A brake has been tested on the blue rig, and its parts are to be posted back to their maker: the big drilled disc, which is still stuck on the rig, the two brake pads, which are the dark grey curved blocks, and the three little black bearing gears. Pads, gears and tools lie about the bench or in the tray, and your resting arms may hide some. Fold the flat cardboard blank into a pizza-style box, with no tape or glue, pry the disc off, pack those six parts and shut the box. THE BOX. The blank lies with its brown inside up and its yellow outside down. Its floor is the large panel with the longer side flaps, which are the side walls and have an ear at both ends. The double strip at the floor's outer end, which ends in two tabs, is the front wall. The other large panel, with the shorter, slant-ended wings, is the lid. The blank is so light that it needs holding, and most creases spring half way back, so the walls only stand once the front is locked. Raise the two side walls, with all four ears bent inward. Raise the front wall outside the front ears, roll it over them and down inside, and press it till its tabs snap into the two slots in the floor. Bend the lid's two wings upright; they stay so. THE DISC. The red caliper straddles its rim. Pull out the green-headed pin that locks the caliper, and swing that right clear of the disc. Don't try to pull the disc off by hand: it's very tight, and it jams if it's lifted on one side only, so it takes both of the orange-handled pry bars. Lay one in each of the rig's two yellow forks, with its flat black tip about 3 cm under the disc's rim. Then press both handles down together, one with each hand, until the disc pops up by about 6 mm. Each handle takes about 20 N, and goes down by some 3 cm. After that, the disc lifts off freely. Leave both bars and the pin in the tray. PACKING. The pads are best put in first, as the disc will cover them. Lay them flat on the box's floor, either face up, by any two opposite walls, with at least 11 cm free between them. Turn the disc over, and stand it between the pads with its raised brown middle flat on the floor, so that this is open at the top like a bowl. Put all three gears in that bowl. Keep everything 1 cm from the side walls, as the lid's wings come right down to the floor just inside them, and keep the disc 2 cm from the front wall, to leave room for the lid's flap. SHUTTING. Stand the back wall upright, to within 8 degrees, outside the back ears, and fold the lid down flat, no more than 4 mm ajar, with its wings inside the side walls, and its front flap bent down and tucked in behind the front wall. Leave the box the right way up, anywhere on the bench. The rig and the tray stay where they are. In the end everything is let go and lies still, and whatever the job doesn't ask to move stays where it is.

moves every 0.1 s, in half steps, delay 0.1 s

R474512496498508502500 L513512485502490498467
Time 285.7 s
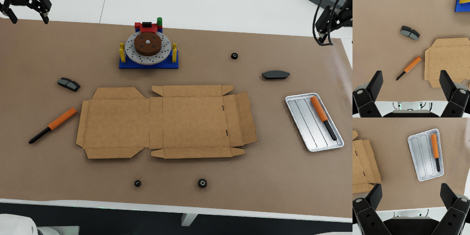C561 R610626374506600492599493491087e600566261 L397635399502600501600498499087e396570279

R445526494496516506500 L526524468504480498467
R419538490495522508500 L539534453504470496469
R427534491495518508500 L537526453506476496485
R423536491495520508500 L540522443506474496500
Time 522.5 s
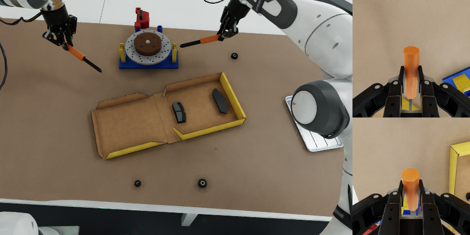C561 R545679436471596497506499400023e590613320 L405675418497600496550505586022e395582304

R472514502500506504490 L521472549502448494490
R480492495 L519474549502448494490
R484476495 L522480551502448494490
R483468493 L522486551502448494490
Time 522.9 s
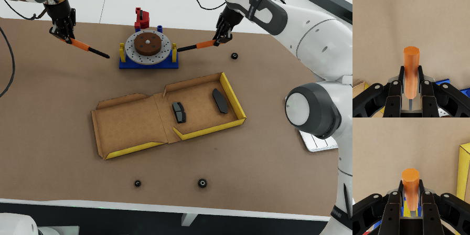C561 R543686437471596498504499400023e588616321 L406675426497600499521502598022e396587309

R481466493 L525500542502458494490
R481466493 L526508532500468494490
R485468493 L524510522500478494490
R491474493 L521506517500484494490
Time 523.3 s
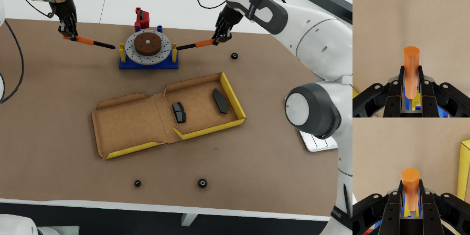C561 R541684438469595499503500400023e588616321 L408679432497600499502501600022e398591314

R497486492 L517494513502490494490
R501498490 L515490509502494494490
R503506490 L515488507502498494490
R503510490 L516490505502498494490
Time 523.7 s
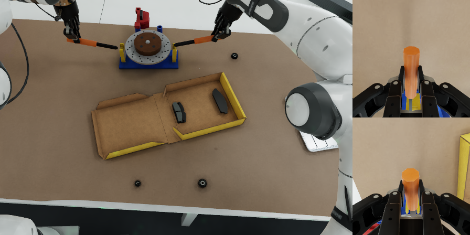C561 R540681438469595500503501400023e587614320 L409682433497600499498501600022e398593316

R504506494 L516492505502500494490
R502500496 L516494505502500494490
R502496498 L514492503502500494490
R500496500 L514486501502500494490
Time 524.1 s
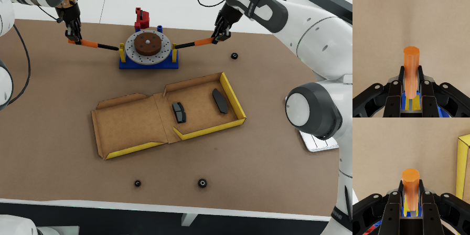C561 R541682437470595499503499400023e588614320 L410685433497600499497501600022e398594317

R500496500 L512482501502500494490
L512478501502500494490
L512476499502500494490
L512476499502500494490
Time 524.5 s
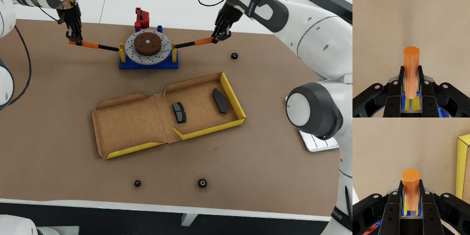C561 R541682437470595499503499400023e588614320 L410686433497600499497501600022e398595317

L512476499502500494490
L512476499502500494490
L510478497
L506484494
L501490492
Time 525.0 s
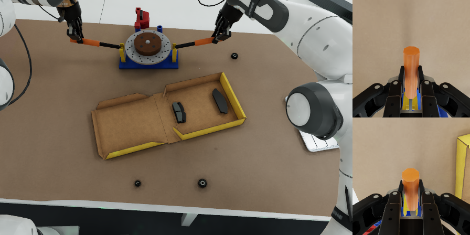C561 R541682437470595498503499400023e588614320 L411684434499600500497500600022e398594317

L499494490
L497498490
L497502488
L497502490
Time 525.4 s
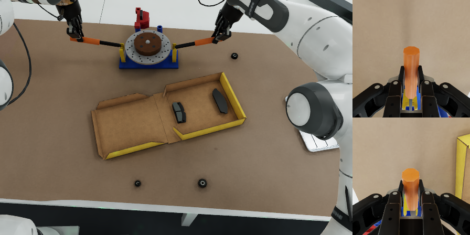C561 R541682437470595498503499400023e588614320 L411682434500600500497500600022e398594317

L497502492
L498502494
L500500496
hold
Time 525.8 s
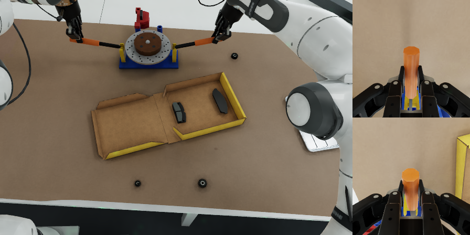C561 R541682436470595498503499400023e588614320 L411683433500600499498501600022e398594316

hold
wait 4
R496502506 L507500508500500502490
R493502513502500496490 L513500513
R493502515 L513500513
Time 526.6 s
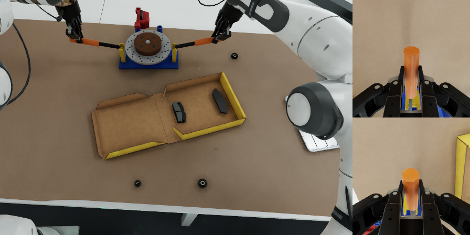C561 R541681436469595498503499400023e588614320 L411683433500600499498501600022e398593316

R495506514 L509500513
R495516512 L505506514500498504490
R495524510502500494490 L503514514500498506490
R495528508501500492490 L501520514500498506490
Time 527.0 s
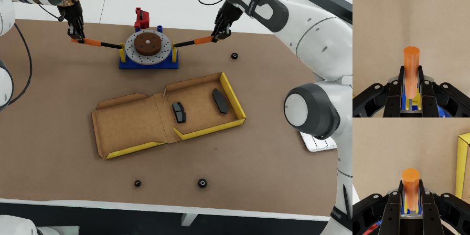C561 R540681437469595498503499400023e587616321 L413682433500600499499501600022e399593316

R495528508501500492490 L501526514501496508490
R497522508501500492490 L497526514501496508490
R501516508503502492490 L495522516501496508490
R503512508503502492490 L495518516502498506490
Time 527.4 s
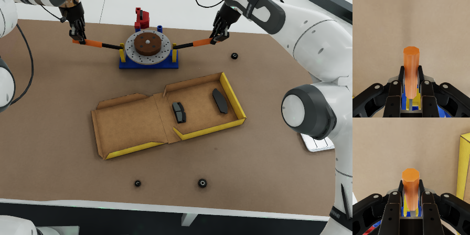C561 R539684437469595497504498400023e587617321 L414684433499600499498501600022e399594316

R503510508503502492490 L493514519502498506490
R496510506503502492490 L501516518502498506490
R490512507503502492490 L507518518502498506490
R484514507503502492490 L515518519502498506490
R480516507503502492490 L519516519
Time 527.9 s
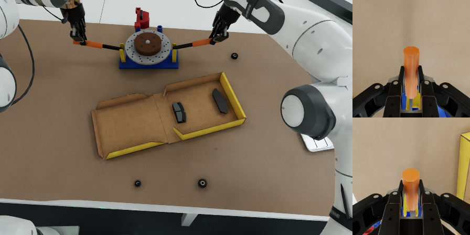C561 R538684437469595497504498400023e587618321 L414685432499600498498502600022e400594317

R478518508503502492490 L521516519
R479518510502504494490 L519516519
R474518508502504494490 L519516519504498502490
R468518506502504496490 L525518518
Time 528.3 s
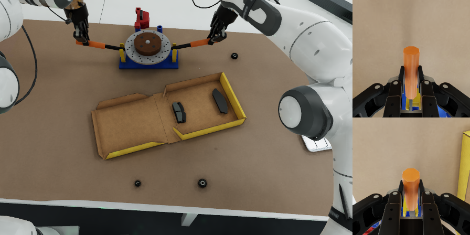C561 R536685437470595498505499400022e585619322 L417685433498600499498501600022e401595317

R468516504502504496490 L531520518
R474512506502506496490 L537520519
R484508507502506496490 L537520519
R485508509502506496490 L543522519
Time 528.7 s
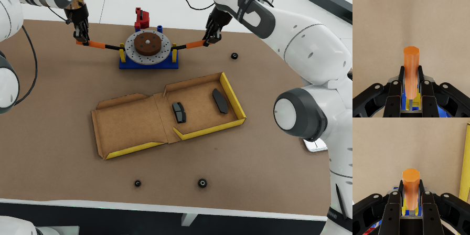C561 R532686437470595497505499400022e584621322 L417685433497600499498501600022e401595317

R485510509502504496490 L549524519
R487510509502504496490 L551524518
R490510507502506496490 L551526518
R494508506502506496490 L549526519
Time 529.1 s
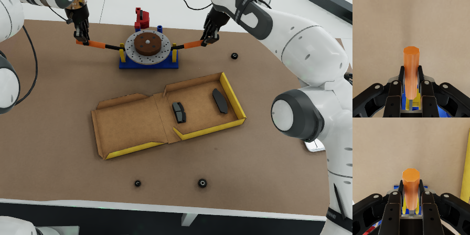C561 R530687437469595498505499400022e583622322 L417685433496600499499501600022e401595317

R498504506502506496490 L549526519502496496490
R498504506502506496490 L549526517502496496490
R498504506502506496490 L549526517502496496490
R498504506502504496490 L549526517502496496490
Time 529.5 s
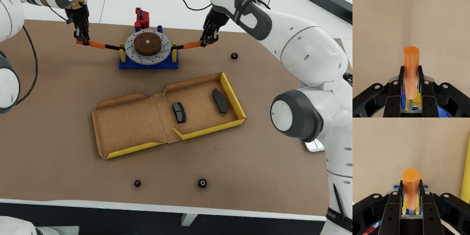C561 R530687437469595498505499400022e582623322 L417685433496600499499501600022e401595317

R500504506 L549526517502496496490
R503504508 L549526517502496496490
R503502508 L549526517502496496490
R502502506 L549526517502496496490
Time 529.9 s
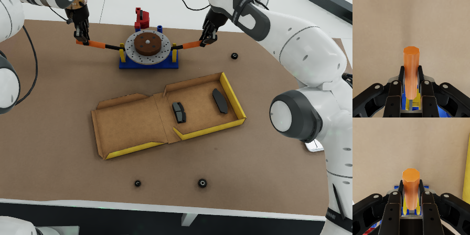C561 R529687437470595498503499400022e582623322 L417685433496600499499501600022e401595317

R502502504 L549526517502496496490
L549526519502496496490
L549526517502496496490
L549526519502496496490
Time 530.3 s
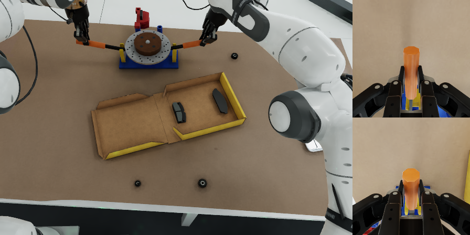C561 R529687438471596499503500400022e582624322 L417685433496600499499501600022e401595317

L549526519502496496490
L549526517502496496490
L549526517502496496490
L549526517502496496490
L549526517502496496490
L549526517502496496490
L549526517502496496490
L549526517502496496490
L549526517502496496490
L537522517
L525518516502496498490
L525518516
L515516517
L509514515502496500490
L503512516
L501510516
L495510516
L489508517502496502490
L483506515
L477504516
L477504516
L477504516
L477504516
L477504516
L479504516
L491506513
L507506508
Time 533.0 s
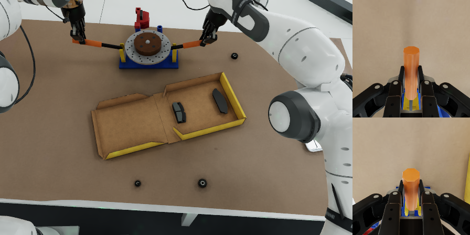C561 R530688438471596499503500400022e582624322 L412685434496600499496500600022e400595318

L516504505
L518502501
L518502499
L512502497
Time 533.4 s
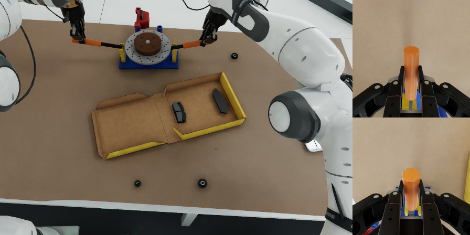C561 R530688438471596499503500400022e582624322 L413685435496600500497500600022e400596318

hold
hold
L494500498
L494500498
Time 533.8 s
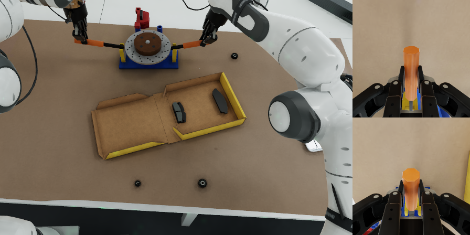C561 R530688438471596499503500400022e582624322 L414686435496600500497500600022e401596318

L494500498
L494500498
L494500498
L494500498
L496500498
L496500498
L496500498
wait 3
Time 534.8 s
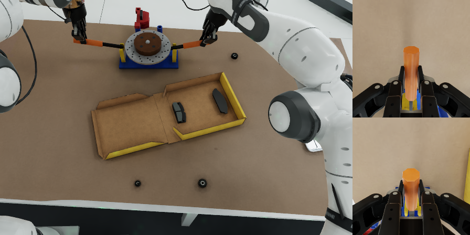C561 R530688438471596499503500400022e582624322 L413686435495600500497500600022e401596318

L504500498
L504500498
L506496494500500506490
L505492488499500510490
L505492488499500508490
L505492488498500506490
L507496487
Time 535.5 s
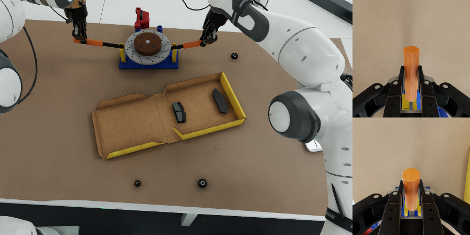C561 R530688438471596499503500400022e582624322 L414686435493600500497499600022e401596318

L509498487
L513500487
L517502487
L519502489
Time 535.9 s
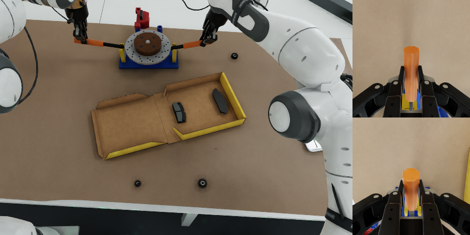C561 R530688438471596499503500400022e582624322 L415686435492600500497499600022e401596318

L517502491
L518502493
L522504492
L528506494
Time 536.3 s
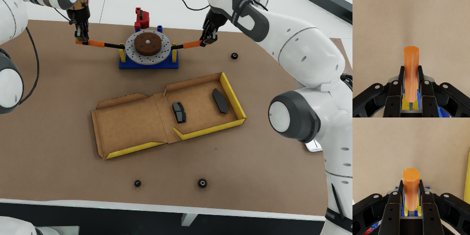C561 R530688438471596499503500400022e582624322 L415686435491600500497500600022e402596318

L532510494498500498490
L538512493498500496490
L544514493499500492490
L546516495499500492490
L552518494499500490490
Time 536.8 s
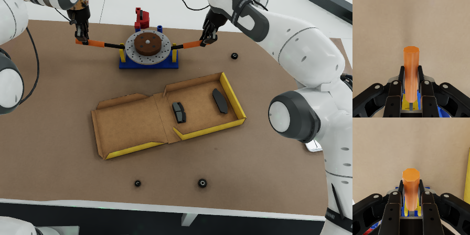C561 R530688438471596499503500400022e582624322 L415686435491600500497499600022e402596318

L558518494499500488490
L560518494499500488490
L560516494499500488490
L560514494499500488490
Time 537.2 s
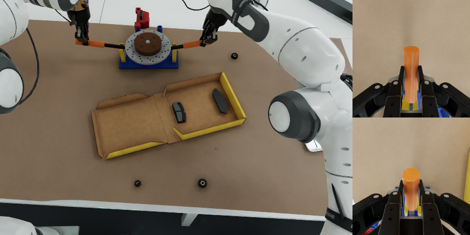C561 R530688438471596499503500400022e582624322 L415687435491600500497499600022e402596318

L560514494499500488490
L560512496499500488490
L560512496499500488490
L560512496499500488490
L560512496499500488490
L560512496499500488490
L544504493497500492490
L528498492498500498490
L513492491498498502490
L497486490498498506490
L491476491499498514490
L485468489497498520490
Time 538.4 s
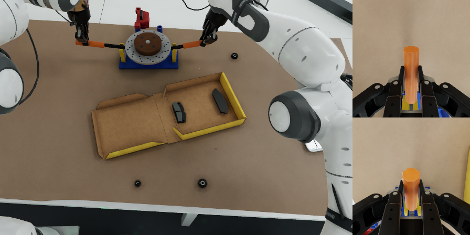C561 R530688438471596499503500400022e582624322 L415687435490600501497499600022e402596318

L493456488496498530490
L501444488495498538490
L511440491495498540490
L520440497497498538490
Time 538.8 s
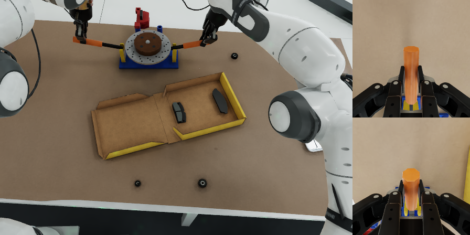C561 R530688438471596499503500400022e582624322 L414683433476597500497499600022e405596318

L516458503498498526490
L507478508497498516490
L505498510497498508490
L505506510496498504490
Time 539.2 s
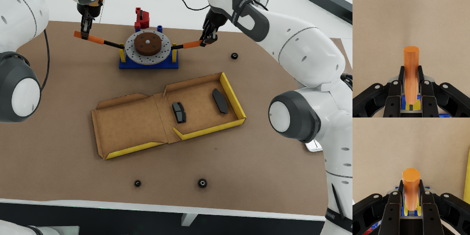C561 R530688438471596499503500400022e582624322 L417677432464593501497498600022e411596317

L513508509
L521508507
L527506506
L528504506
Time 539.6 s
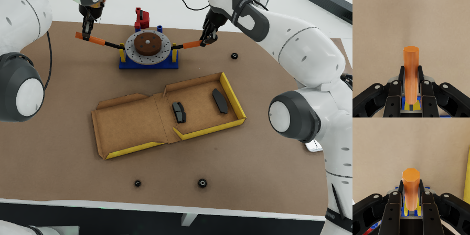C561 R530688438471596499503500400022e582624322 L418679433464593500497499600022e411598318

L528504504
L528504504
L530508504
L534510506
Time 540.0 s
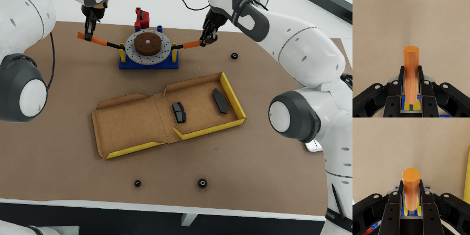C561 R530687438471596499503500400022e582624322 L420679433463593500497499600022e412599319

L534512506
L530510506
L520506505
L514502503
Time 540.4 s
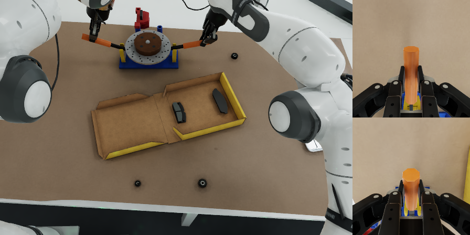C561 R530687438471596499503500400022e582624322 L423681433463593501497498600022e414600320

L510500501
L508498501
L508498501
L508498501
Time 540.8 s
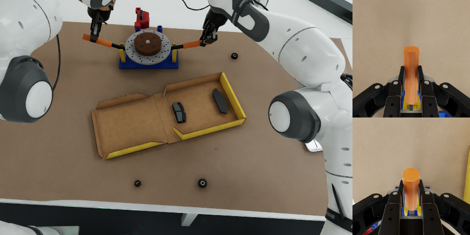C561 R530687438471596499503500400022e582624322 L424681433463593500497499600022e414601320

L508498501
L506500502
L504500502
hold
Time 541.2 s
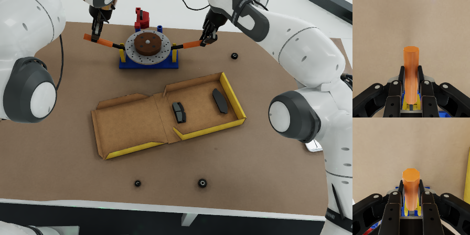C561 R530688438471596499503500400022e582624322 L425681434462593499497500600022e415603321

hold
hold
hold
R500512500499500512490 L498502498502500494490
R502522500500500522490 L498506498501498490490
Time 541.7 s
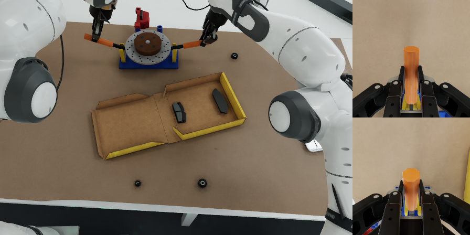C561 R530688438471596499503500400022e582623322 L425681434462593499497500600022e415603321

R504530498498500532490 L496508498501500488490
R510532495497500536490 L494510500501500486490
R510530495497502536490 L492512499503502484490
R510530495497502536490 L492514499503504484490
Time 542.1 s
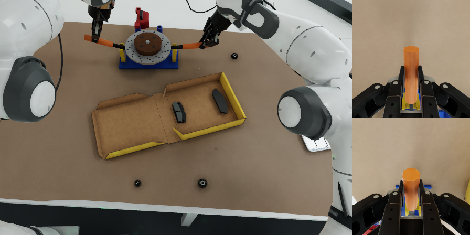C561 R530692438456590498504500400022e587621323 L425682434466594498494500600022e414603321

R504528496498502534490 L492514495503506484490
R500526496498500532490 L491512491503506484490
R498520496500500522490 L493508490503504488490
R498528496497500518490 L493508490503504488490
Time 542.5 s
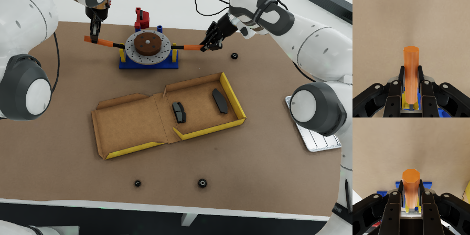C561 R530695438441581498503500400023e593620323 L424684435473596498494500600022e412602321

R498536496497500518490 L493508490503504488490
R498540496497500518490 L493508490503506488490
R496546496497500520490 L493510490503504486490
R496552496497500520490 L493510490503504486490
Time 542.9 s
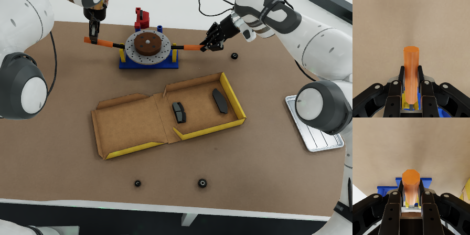C561 R530694438434575499503501400022e596620323 L424685435477597498494500600022e410601321

R496558496496500522490 L493510490503504486490
R496558496497500516490 L495508490503504490490
R496558498497500510490 L495504490503504492490
R496558498 L495502490502504494490
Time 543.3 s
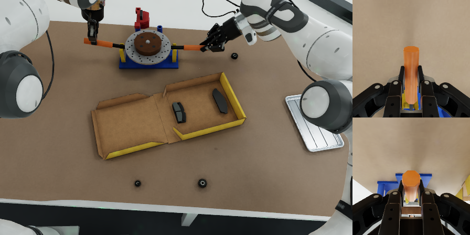C561 R530694438428569499503501400022e599621324 L423686435481598498494501600022e409600321

R496556498 L495502490502504496490
R496556498 L495502490502506496490
R496556498 L495502490502504496490
R496556498 L495502488
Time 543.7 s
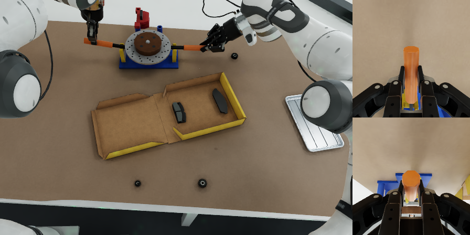C561 R530694438427569499503501400022e599621324 L423686435482598499495500600022e408600320

R496556498 L495502488
R496556498 L495504488
R496556498 L495506488
R496556498 L495506488
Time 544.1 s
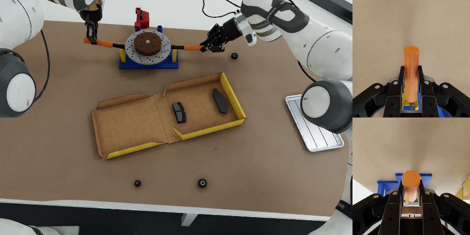C561 R530695438427569499503501400022e599621324 L423686435484599501495498600022e407598319

R496556498 L495506488
R496556498 L495506488
R496560498 L495510490496502500490
R498564498 L495516490496502498490
R498568498 L495520492496502494490
R498574498 L495524492495502492490
R498578498 L497526492495502492490
R498582498496498502490 L497528492497500492490
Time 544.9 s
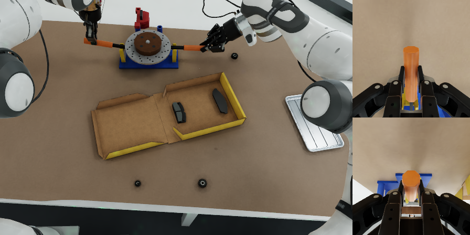C561 R530695438427569499503501400022e599621324 L423686435487599501496498600022e406598319

R498586498 L500530494497500492490
R498588498 L500534494497500490490
R500590498 L502536496497500490490
R500592498 L502538496497500490490
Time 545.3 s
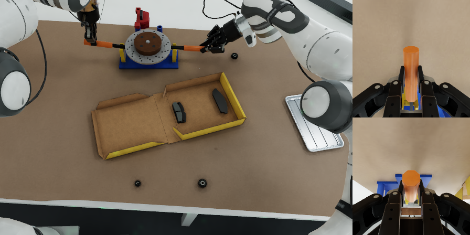C561 R530696438426568498503501400022e599622324 L423688435492600501495498600022e404597319

R500594498498498500490 L504538498497502490490
R500596498 L504540498497502492490
R500586500 L506536498498500494490
R502564502 L508528497
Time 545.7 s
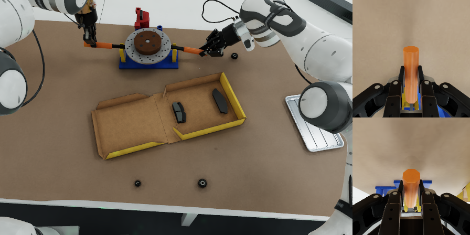C561 R530702437426567498503500400023e599624325 L422690435495600501496499600022e403597319

R502540506 L510520501
R503524508 L512514503
R503520510 L512512505
R503520510 L512512505
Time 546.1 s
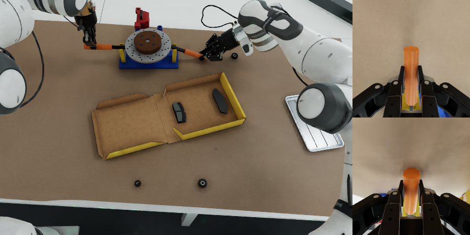C561 R530706437426567497503500400023e599627325 L422691434496600500495499600022e403597319

R503520510 L512512505
R503520508 L512512505
R502520506 L512512505
R502520506 L510510505
R502520504 L509508507
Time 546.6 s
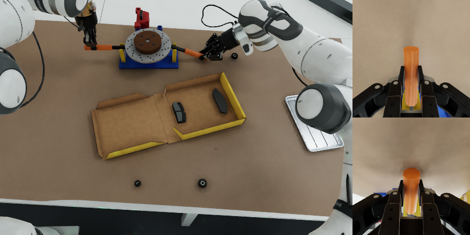C561 R530706437426567497504500400022e599628326 L422692434496600500496500600022e403597319

R502520502 L507504508
R502520502 L505500508
R502520502 L505496508
R502520502 L505496508
